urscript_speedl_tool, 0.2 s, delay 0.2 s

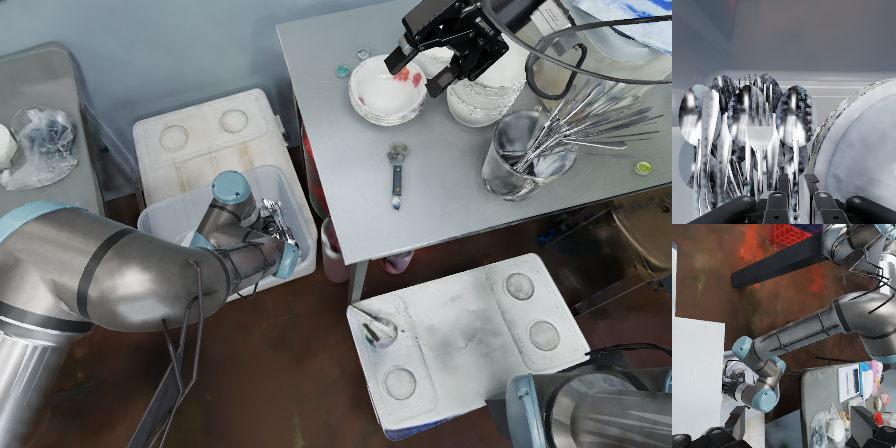R 91 422 371, -67 71 -23, -67 -71 -23, 88. L -220 1108 425, 0 100 0, -92 0 -40, 15. Camera 756, 0 92 39, 100 0 0

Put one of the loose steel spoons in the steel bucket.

speedl(in_tool([0.000, 0.000, 0.000, 0.00, 0.00, 0.00]), a=5) # right
rq_move(0) # right
speedl(in_tool([-0.003, 0.000, 0.010, 0.00, 0.00, 0.00]), a=5) # left
rq_move(211) # left
